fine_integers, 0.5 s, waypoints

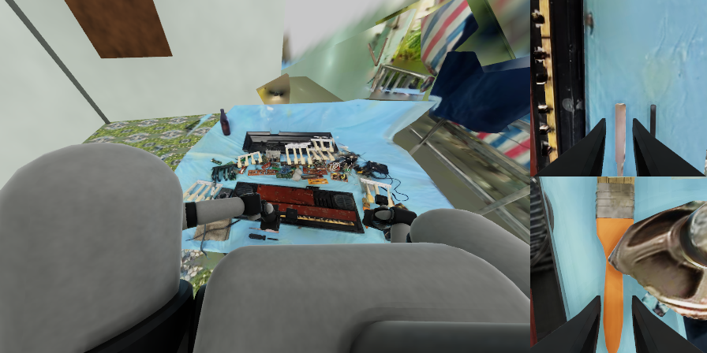R 388 -429 13, 43 -20 -88, -40 -92 1, 27. L 346 7 53, -5 -35 -94, -99 16 0, 24. Base. Camera 62 59 662, 69 -1 -72, -1 -100 0
38782,-42932,1338,28827,-5915,7270,2715,34587,747,5270,18537,-21693,3392,2381,0,0,0

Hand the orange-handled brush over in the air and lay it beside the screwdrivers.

38620,-42817,1341,28848,-5912,7219,0,34576,754,5283,18537,-21693,3392,2454,-2,-4,6
